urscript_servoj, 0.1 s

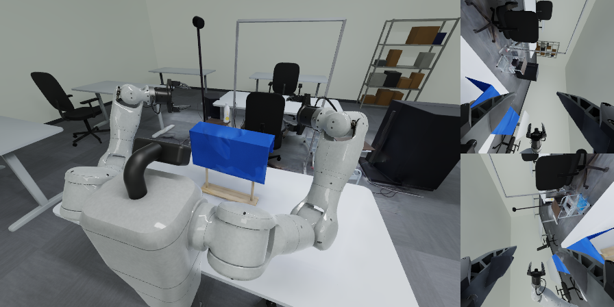R joints -40 -54 99 -92 171 18 -79, 542 -234 516, 70 70 -15, -23 2 -97, 77. L joints 32 -53 -89 -86 -166 17 75, 580 229 519, 73 -65 -18, 22 -2 98, 77. Camera -225 -255 773, 80 27 -53, 32 -95 0
servoj([-0.6899, -0.9443, 1.7301, -1.6137, 2.9889, 0.3113, -1.3813]) # right
rq_move(7) # right
servoj([0.5514, -0.9259, -1.5598, -1.5028, -2.8889, 0.2980, 1.3052]) # left
rq_move(5) # left

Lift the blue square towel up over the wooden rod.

servoj([-0.6878, -0.9374, 1.7343, -1.6140, 2.9899, 0.3098, -1.3840]) # right
rq_move(4) # right
rq_move(2) # left
